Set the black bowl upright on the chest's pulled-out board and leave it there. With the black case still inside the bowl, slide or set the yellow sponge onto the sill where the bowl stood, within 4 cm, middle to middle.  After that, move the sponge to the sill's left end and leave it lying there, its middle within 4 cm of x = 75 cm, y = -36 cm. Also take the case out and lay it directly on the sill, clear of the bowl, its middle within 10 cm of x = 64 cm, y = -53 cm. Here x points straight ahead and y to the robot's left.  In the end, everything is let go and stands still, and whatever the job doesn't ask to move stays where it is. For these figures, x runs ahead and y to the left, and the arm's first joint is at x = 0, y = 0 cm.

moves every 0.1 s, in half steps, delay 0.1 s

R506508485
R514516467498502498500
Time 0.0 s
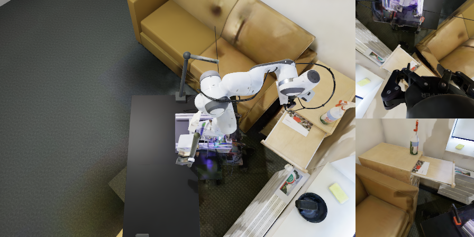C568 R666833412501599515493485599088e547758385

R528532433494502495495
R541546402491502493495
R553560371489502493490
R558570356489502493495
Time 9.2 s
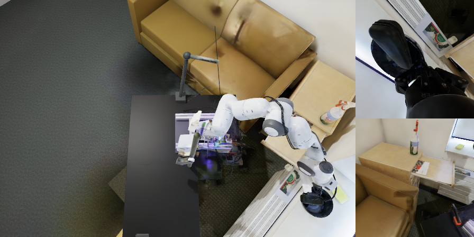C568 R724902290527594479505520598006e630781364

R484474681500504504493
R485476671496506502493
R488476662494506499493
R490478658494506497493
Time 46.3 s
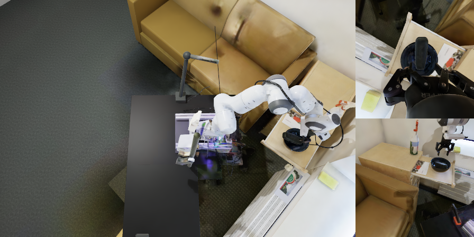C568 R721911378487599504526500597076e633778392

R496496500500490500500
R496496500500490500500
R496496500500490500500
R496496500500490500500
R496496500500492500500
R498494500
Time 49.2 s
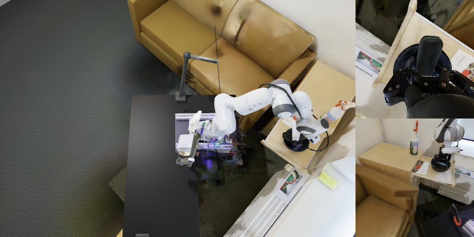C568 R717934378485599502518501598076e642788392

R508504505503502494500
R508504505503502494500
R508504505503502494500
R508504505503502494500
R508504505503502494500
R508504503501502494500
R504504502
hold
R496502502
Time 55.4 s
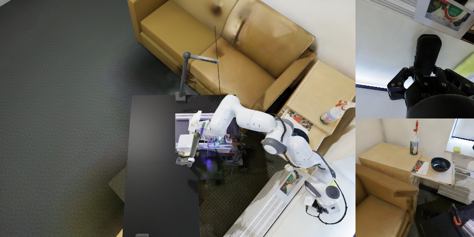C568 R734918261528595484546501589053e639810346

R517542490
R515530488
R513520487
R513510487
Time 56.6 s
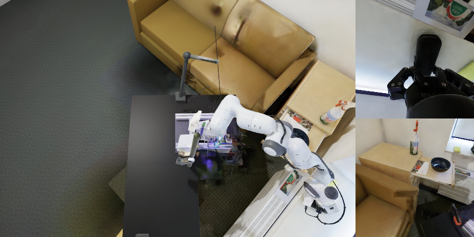C568 R736924261528595485546501589052e640815345

R509506491
R507504493
R504504496
hold
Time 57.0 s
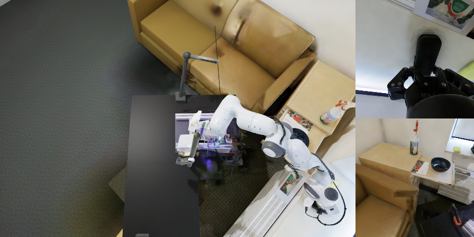C568 R737924259529595485546500589052e640817344

R500504502
R500504504
R498502504
R498502504
R498502504
R498502504
R498502504
R498502504
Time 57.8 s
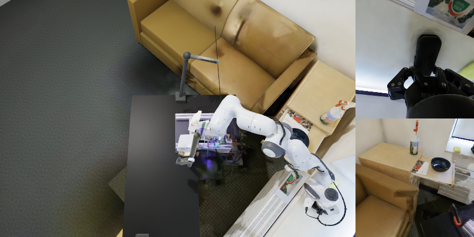C568 R737924259529595485546500589053e640817344

R500502504500498502525
R500504504500498500525
R500504502500498500525
R500500500500500500518
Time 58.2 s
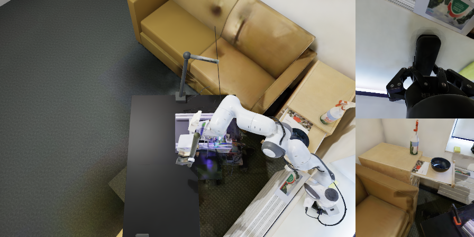C568 R737925260529595486545499589067e640817344

R500496498498500500510
R500494496
R500494496
R500494496
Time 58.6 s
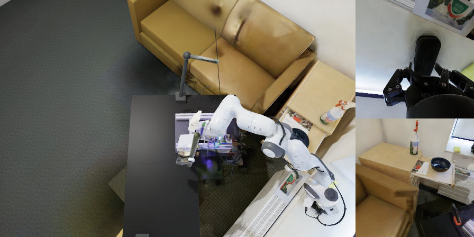C568 R737925260529595486545499589077e640817344

R500494496
R500494496
R500494496
R500494496
R500494498
R492468501
R483440506
R472408513
R457384521
R451390527
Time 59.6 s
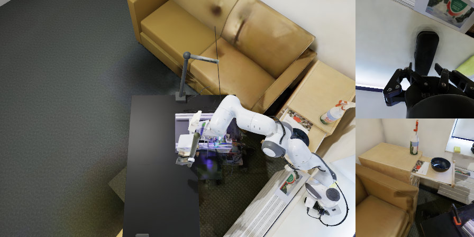C568 R738916259531594485545499589077e638812344

R446406532
R450444533503500506500
R456474531503500508500
R463496526501500508500
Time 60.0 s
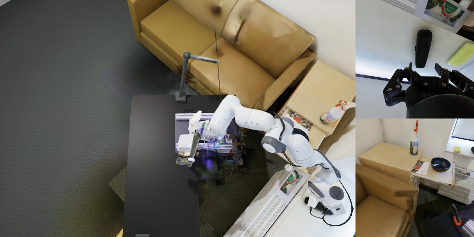C568 R735904259532594485545499589077e636802346

R469504523501500508500
R474502519501500508500
R476498515499500506500
R478496514
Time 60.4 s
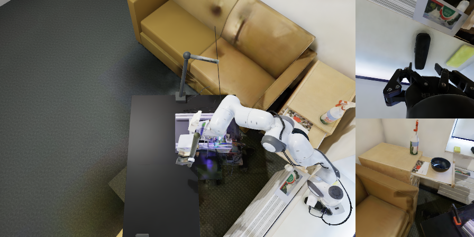C568 R734905261531594486545498589077e635800347

R479494512
R479494512
R479494512
R479494512
R479494512
R479494512
R481494512
R485496510
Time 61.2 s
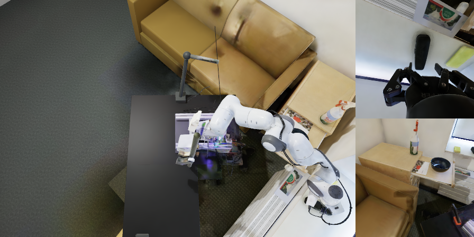C568 R732904261530594486545499589077e635800347

R489500507
R494502503
R496504500
R496504498
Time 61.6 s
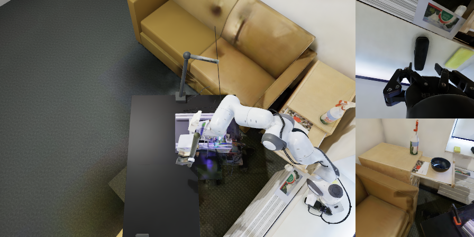C568 R731904263529595486545499589077e634798348

R498504498
hold
hold
hold
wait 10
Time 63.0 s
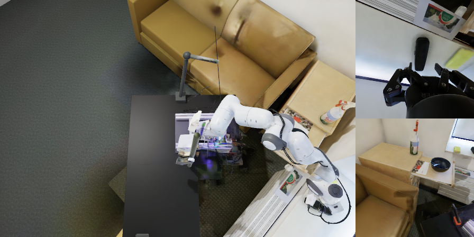C568 R731904263529595486545500589077e634798348

done
